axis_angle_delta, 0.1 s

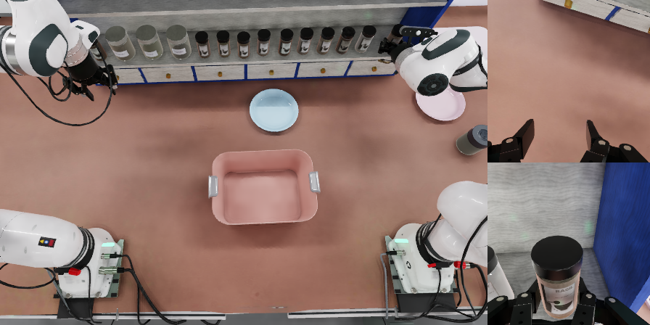R 678 -498 180, 86 -6 -50, -8 -100 -1, 43. L 439 454 245, -2 -1 -100, 30 -95 1, 63. Camera -88 27 1045, 35 0 -94, -1 -100 -1

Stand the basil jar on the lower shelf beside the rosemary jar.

right position: 1.7 0.7 -1.1; rotation: -0.50 -0.26 0.82 0.9; gripper: 0.4
left position: 0.3 3.7 0.7; rotation: 0.34 -0.88 -0.32 1.7
